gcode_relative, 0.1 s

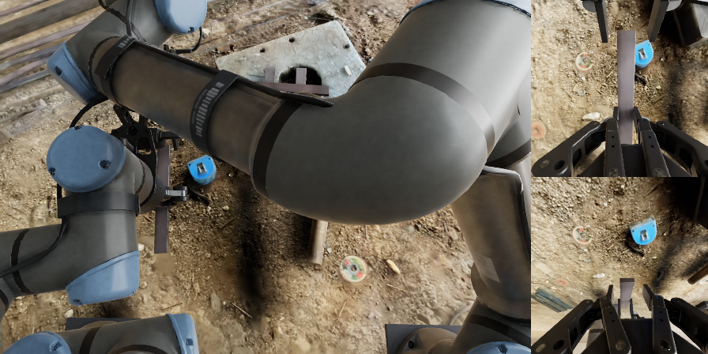R 399 216 112, -55 -4 -83, 7 -100 0, 49. L 287 211 85, 16 2 -99, 6 -100 -1, 25. Camera 74 0 748, 38 2 -93, 2 -100 -1

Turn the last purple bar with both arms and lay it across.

T1 G91 G1 X-1.8 Y0.3 Z-2.7 A0.0 B0.0 C-0.2 S40.9
T2 G91 G1 X0.0 Y0.0 Z0.0 A0.0 B0.0 C0.0 S0.0
